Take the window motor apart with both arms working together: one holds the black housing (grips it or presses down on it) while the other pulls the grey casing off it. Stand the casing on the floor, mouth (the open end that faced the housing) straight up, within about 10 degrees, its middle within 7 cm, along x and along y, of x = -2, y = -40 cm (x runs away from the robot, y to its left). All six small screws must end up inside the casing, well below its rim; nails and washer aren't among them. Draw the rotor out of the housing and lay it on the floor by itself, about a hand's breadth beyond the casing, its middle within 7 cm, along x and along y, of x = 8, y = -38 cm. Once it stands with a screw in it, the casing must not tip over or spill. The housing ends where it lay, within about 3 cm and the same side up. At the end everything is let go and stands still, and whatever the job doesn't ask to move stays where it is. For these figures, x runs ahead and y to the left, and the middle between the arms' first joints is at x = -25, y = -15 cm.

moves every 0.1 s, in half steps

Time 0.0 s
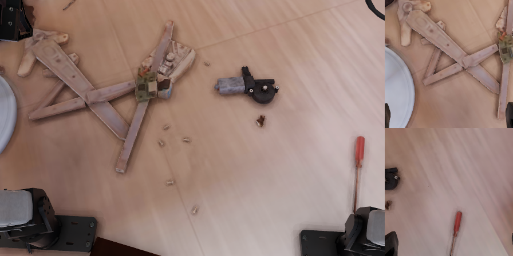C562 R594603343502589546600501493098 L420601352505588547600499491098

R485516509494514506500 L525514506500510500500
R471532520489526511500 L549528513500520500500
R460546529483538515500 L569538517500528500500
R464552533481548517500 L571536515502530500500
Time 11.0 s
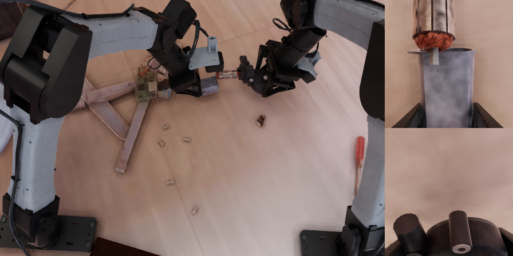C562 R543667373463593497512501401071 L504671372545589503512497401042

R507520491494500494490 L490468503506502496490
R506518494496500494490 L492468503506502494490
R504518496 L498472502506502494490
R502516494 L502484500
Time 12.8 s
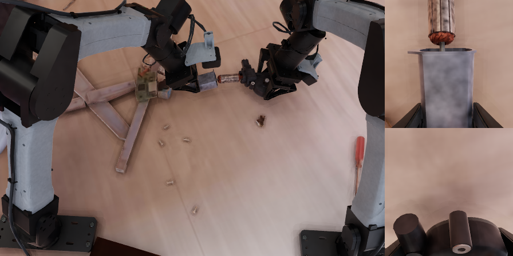C562 R545669372465594495512499401071 L503667372548588505511499401042

R516498503
R510498503
R506498502
R504498502
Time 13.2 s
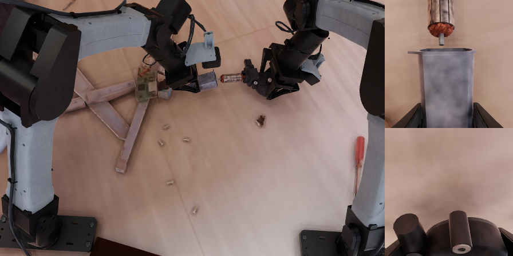C562 R546669372465594495512499401071 L503667372548588505511499401042

R504498502
R504498502
R504498502
hold
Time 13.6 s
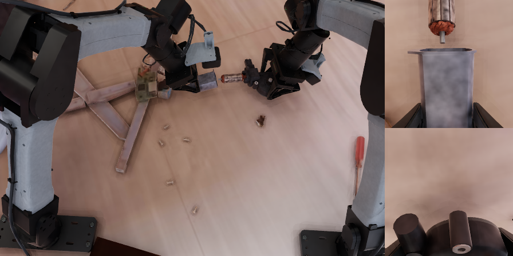C562 R547669372465594495512499401071 L503667372548588505511499401042

hold
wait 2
R504498502
R510498503
R516498503
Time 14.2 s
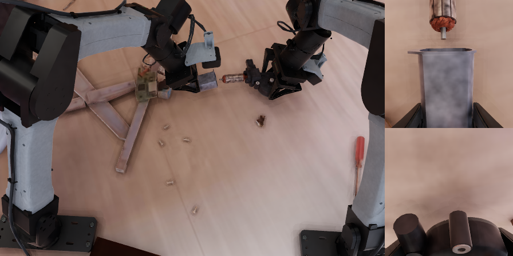C562 R548669372465594495512499401071 L503667372548588505511499401042

R516498505
R510498505
R504498504
hold
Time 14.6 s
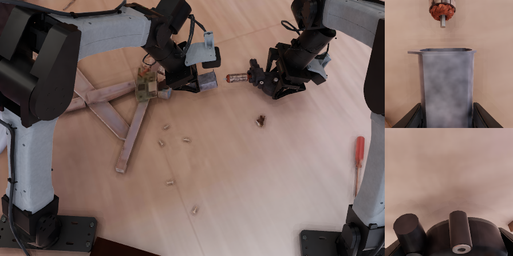C562 R550669373465594495512499401071 L503667372548588505511499401042

hold
R498498502
R498498502
R498498502
hold
R498498502
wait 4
R504498504
R510498503
R516498505
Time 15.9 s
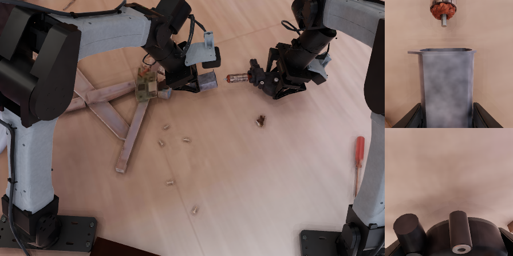C562 R551669373465594495512499401071 L503667372548588505511499401042

R520498505
R514498505
R506498506
R500498504
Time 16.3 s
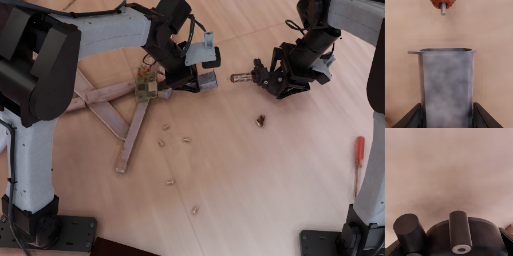C562 R553669373465594495512499401071 L503667372548588505511499401042

R500498504
R500498504
R500498504
R500498504
R500498504
R500498504
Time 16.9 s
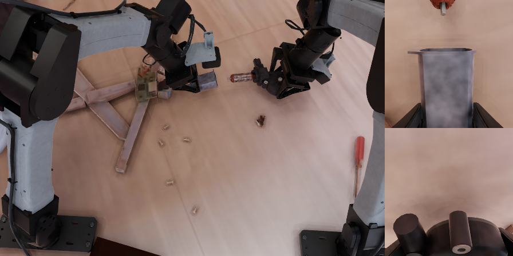C562 R553669373465594495512499401071 L503667372548588505511499401042

hold
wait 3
R506500500
R512500501
R516500503
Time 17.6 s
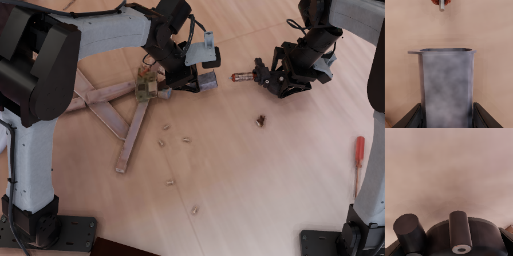C562 R554669373465594495512499401071 L503667372548588505511499401042

R518500503
R510500501
hold
hold
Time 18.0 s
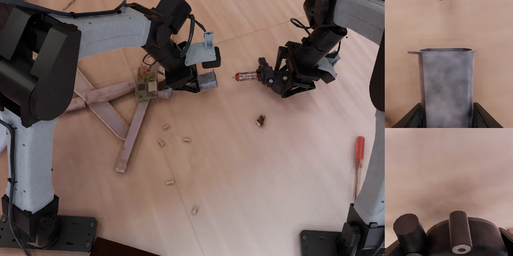C562 R556669374465594495512499401071 L503667372548588505511499401042

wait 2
R484506497500500496490 L500496500
R468512496501500492490 L500488500
R459516493501502488490 L500482500
R449522490501500484490 L500476500
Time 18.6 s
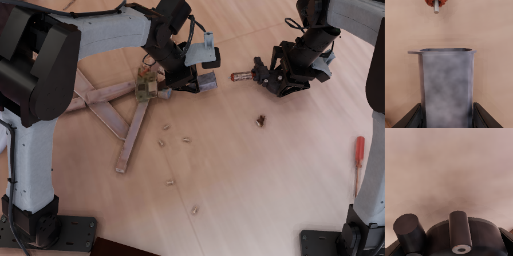C562 R552669374467594497513501401071 L503667372548588504511498401042

R455528483497502484490 L504470502
R465534482497504482490 L506462506
R481540483495506486490 L511454507
R491544483495506488490 L515448509506500498490
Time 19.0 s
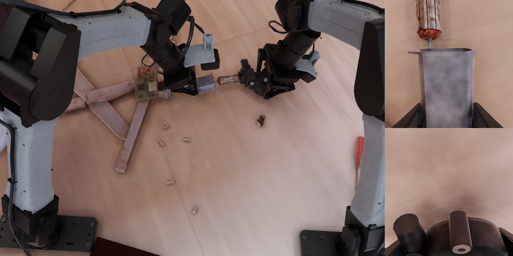C562 R545672374471596498514502401071 L502667370546589502511496401042

R499536482493506490490 L519446509508502493490
R503528484495504490490 L521446509507502489490
R501520486495504492526 L522448504507506485490
R501518486497502492526 L524446502507510479490
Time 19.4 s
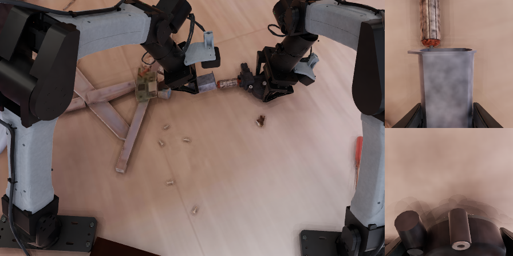C562 R545673374472596497512501401084 L503666370547588501511495401042

R501518486498502494522 L528444500506514475490
R503518484497502492500 L528446500508514473490
R511490483495502492500 L526448498508516473490
R517456491497502492500 L524452492506516473490
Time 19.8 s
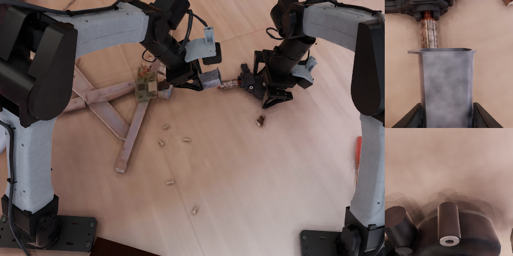C562 R544675371472596494512497401096 L506663371556583499505496400042

R516432499506496496500 L521460486502516476490
R511414515518492501500 L519464485502516476490
R503416516529480506495 L521466484502518476490
R497426512535470510495 L521466484502518476490
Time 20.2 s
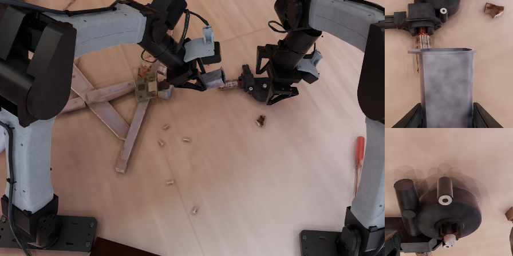C562 R545666371472596497517502401093 L508661370563578496499495400042

R492440501535462512494 L523466484502518476490
R487456491533458512500 L521470482500518476490
R483462485531456512494 L521474480500518476490
R481462485531454512500 L521476482500516476490
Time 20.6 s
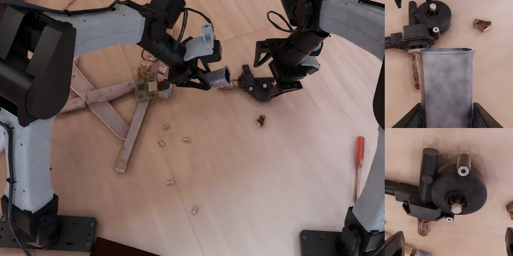C562 R543661370466594506533518408086 L511659368570571492492497400042

R477458484533454514494 L521480480498516476490
R475456484535452514500 L519480481496518476490
R473456482535452514495 L519482481496518476490
R473456482535452514500 L519486483496518476490
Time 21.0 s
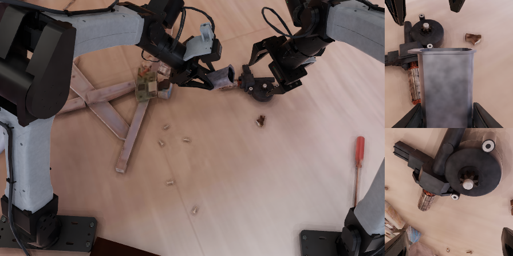C562 R539656368457589513550535421079 L513656367576564488485498401042

R473458482533452516494 L521492480496518478490
R473458482533454516495 L521498478494518478490
R473458482535454516494 L515504483495514484490
R473458482535452516500 L509506485493510488490
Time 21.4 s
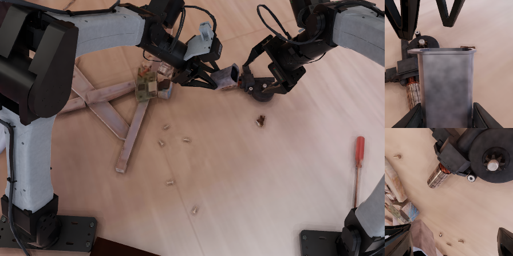C562 R536651366448584516561550438072 L515654366580558483479500402042

R473458482535452516495 L507508487493508492490
R471460482537452515500 L505508490494506494490
R471464482537452515494 L503510490494504496490
R471466482537452515495 L503510492494504496490
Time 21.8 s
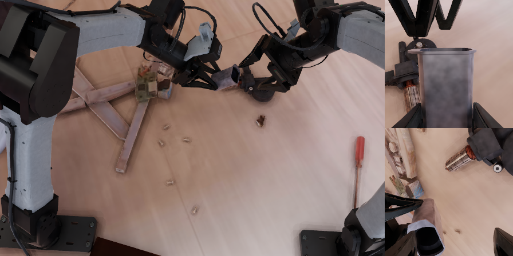C562 R532648364438577517568563461065 L516655365581556482478500402042

R465476484531460514500 L504508494
R463482487527468510500 L502506494
R469486488519476507500
R477492492512484505500
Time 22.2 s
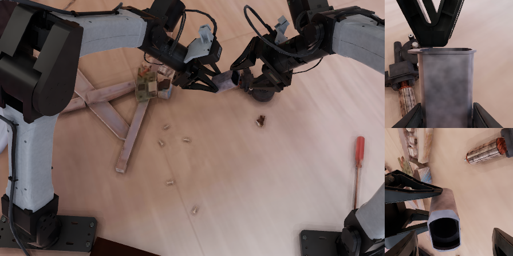C562 R527647363433572515569569477064 L516656364581555479477498403042

R484496495510490503500
R484502497506494504500
R486508495504496502500
R486510497
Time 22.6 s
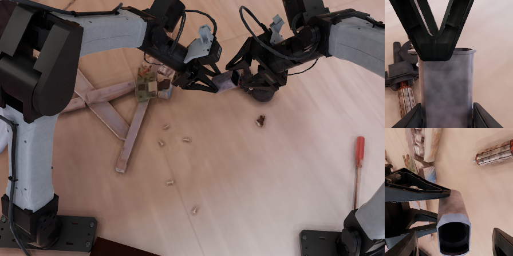C562 R525647364431571516569570482064 L516656364581555479477498403042

R486514497
R492512497
R498512498
R502512498
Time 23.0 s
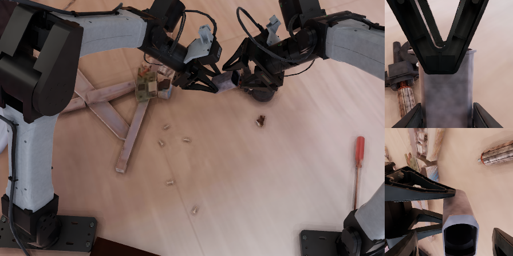C562 R523647363431570516568571483064 L516656364581555479477498403042

R502512498
R502512498
R502512498
R500510498
R500508500
R500506500
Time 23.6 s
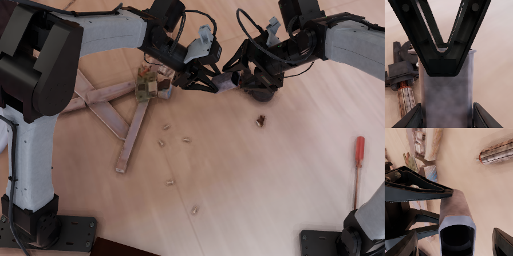C562 R523648363431571516568571482064 L516656364581555479477498403042

R500506500
hold
hold
hold
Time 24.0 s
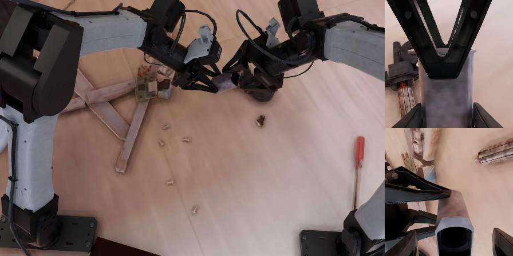C562 R523648363431571516569571482064 L516656364581555479477498403042

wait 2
R496504500
R492508499
R488512497
R488512497
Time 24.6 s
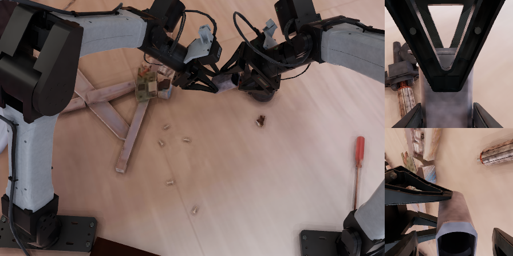C562 R521650363431571516569571483064 L516656364581555479477498403042

R494508498
R498504500
hold
hold
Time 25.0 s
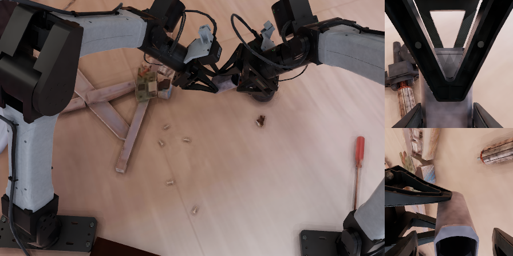C562 R521650363431571516569570483064 L516656364581555479477498403042

R500500500498500500460
R500500500498500500460
R500500500500500500460
R500498500500500500472
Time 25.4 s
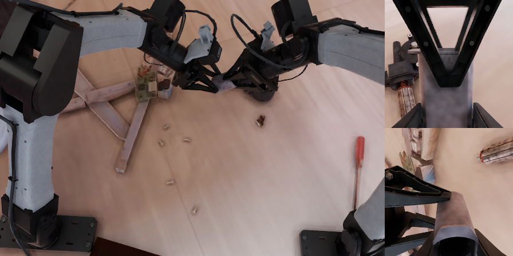C562 R521651363431571515569570483029 L516656364581555479477498403042

R500498500500500500472
R500498500500500500472
L500498502502500500522
L500498502502500500522
L500498502502500500519
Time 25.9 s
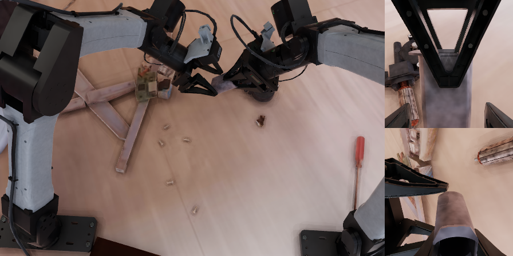C562 R521651363432572516569570482029 L516656364581555479477498403062

R498494500
R498492500
R498492500
R519474491 L492494503
R539458483 L484488505
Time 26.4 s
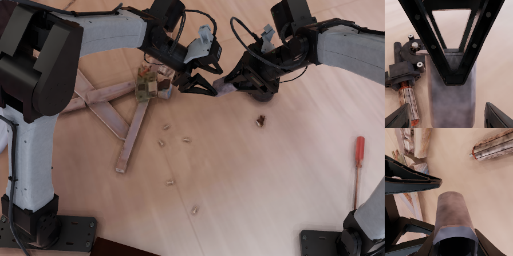C562 R522652361433573512571568479029 L516656364581555479476498403062

R550452472500506494490 L479488512500494504500
R558444470503512486490 L479488518501490508500
R557458458500518476490 L488498523501480518495
R561482452498524468490 L492512527502468526495
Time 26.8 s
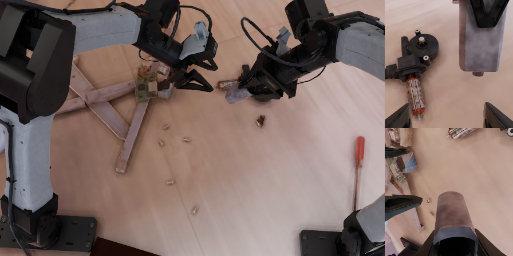C562 R530647353440579511575560472029 L513654367580558485482500402059

R564500445493528462490 L498522532500460532492
R566508443489530461490 L500532528497454536495
R562508441489530461490 L506542524495454538494
R562506443491530461490 L506546522495456536500
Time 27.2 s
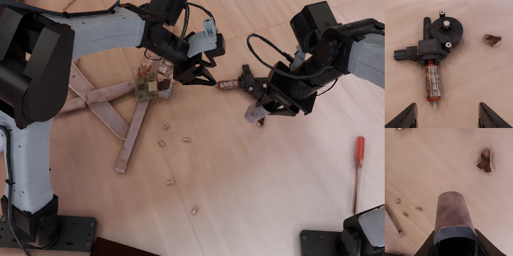C562 R539649342459591509580541457029 L514657371572569500500500400051

R564506443491532459490 L510548521496466526500
R566506443491532459490 L516548523497476516500
R568508443489532459490 L511542517495486512500
R568510443489532457490 L507542510493490511500
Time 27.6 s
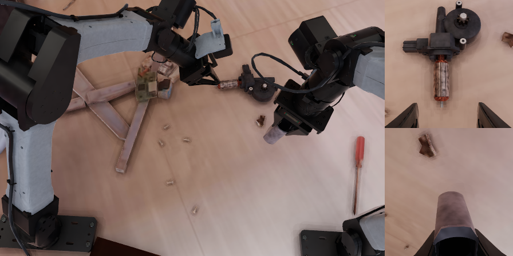C562 R547651330478598502580519443029 L515659374567573507510501400050

R564514447491532457490 L506536506495494508500
R561518454493530458490 L506530504494494506500
R546512473500524470490 L508530503494496506500
R533522490505516480490 L506528504494496506500
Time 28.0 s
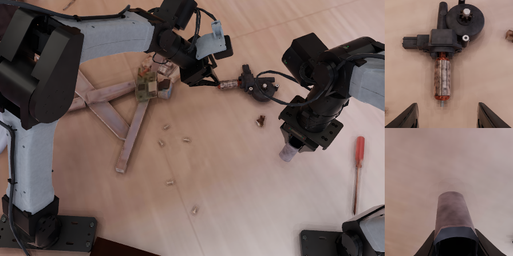C562 R553654323495600497575502433029 L516661374566575508511500401050

R524530496507508487490 L506524504496498504500
R522536496505504492490 L502512502
R518528499506502494490 L502504502
R516522499506502494490
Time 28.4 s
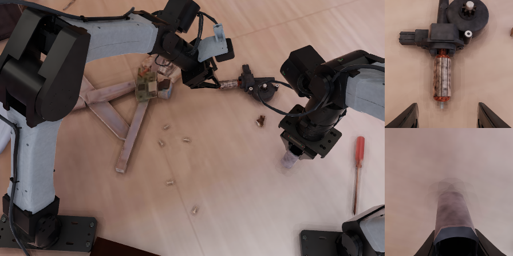C562 R555659322497600496573500432029 L516664374565576507512499401050

R514518503506502494490
R514518503506502494490
R512518505506502494490
R514518503506502494490
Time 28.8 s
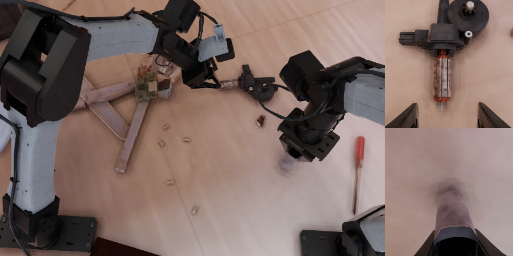C562 R555662322496600498573501432029 L516664374565576507512499401050

R514520503503502492490
R514516501503502492490
R514512503503502492490
R514508503503502492490
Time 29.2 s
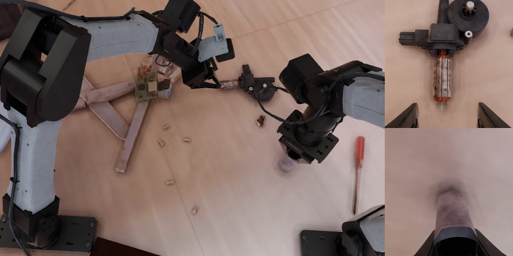C562 R555664322496600498573501432029 L516664374565576507512499401050

R512506503503502492490
R512506503503502492490
R512506503502502494490
R510504503502500494490
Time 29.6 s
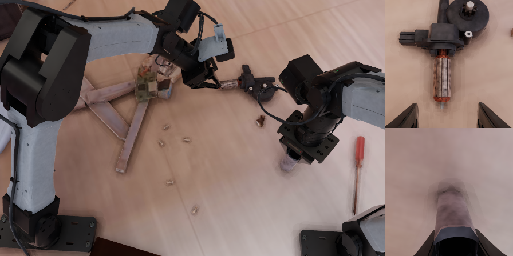C562 R556664322498600499573500431029 L516664374565576507512499401050

R508502501
R506502502
hold
hold
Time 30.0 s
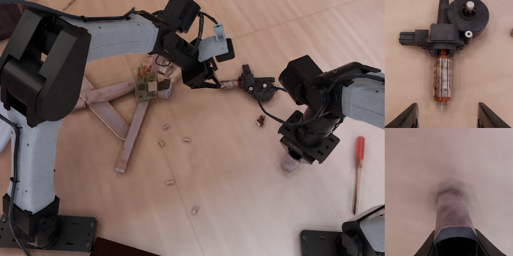C562 R556664322500600499573500431029 L516664374565576507512499401050

hold
R500500500500500500527
R500500500500500500527
R500500500500500500522
hold
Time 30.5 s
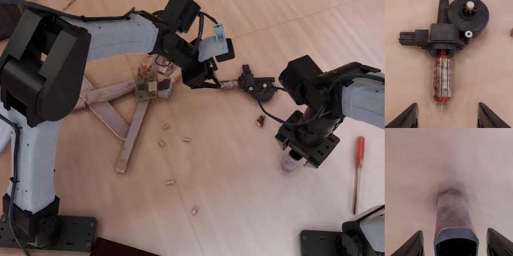C562 R557664322500600499573500431055 L516664374565576507512499401050

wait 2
R500472500
R500446500
R495424518502506504500
R487414543509510509500
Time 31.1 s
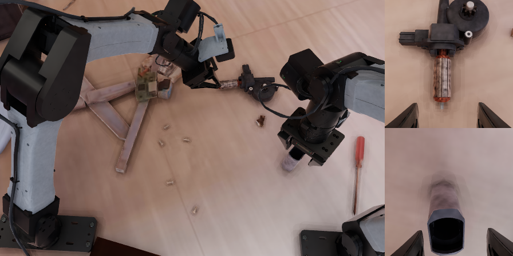C562 R557658322501600496573496431055 L516664374565576507512499401050

R487434565507518512509
R487458577501528514509
R486478581495532514510
R486482579493534517506
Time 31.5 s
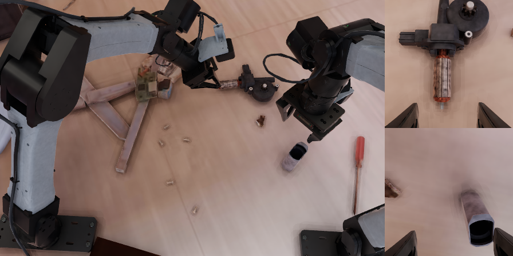C562 R556653334497600497563500422067 L516664374565576507512499401050

R484480581495536518509
R484478581495536518507
R484478579495538518509
R484478581495538518506
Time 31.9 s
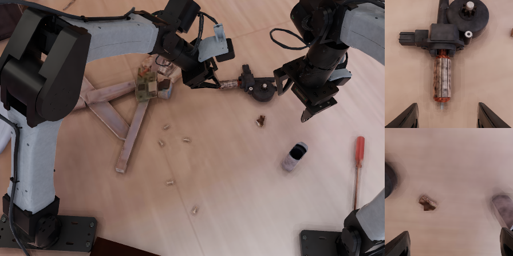C562 R555651348490599496548501412079 L516664374565576507512499401050

R484480581493538519509
R484480583493538519507
R484480583493538519509
R484480583495538518507
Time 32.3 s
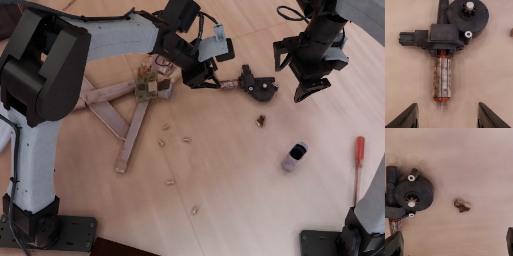C562 R554650361483599495531501405090 L516664374565576507512499401050

R482490580495538518509
R479502572493538519506
R483504545493528515500
R484514523495518510500
